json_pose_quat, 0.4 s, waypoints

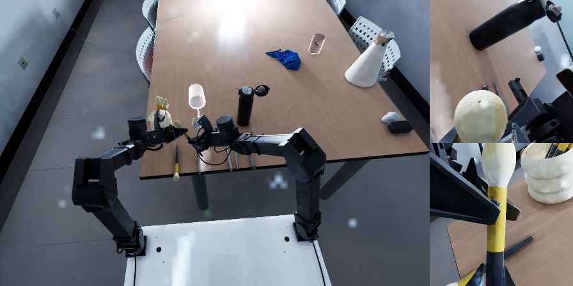R 364 86 125, 31 87 -39, 82 -45 -34, 12. L 393 121 155, 40 -87 -27, -41 -44 80, 37. Camera -179 22 881, 57 -3 -82, -8 -100 -2
{"right": {"position": [0.364, 0.086, 0.125], "rotation": [0.398, -0.761, -0.341, -0.382], "gripper": 0.012}, "left": {"position": [0.393, 0.121, 0.155], "rotation": [0.526, 0.795, -0.065, 0.296], "gripper": 0.037}}

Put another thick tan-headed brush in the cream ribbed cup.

{"right": {"gripper": 0.000}, "left": {"position": [0.394, 0.121, 0.155], "gripper": 0.000}}
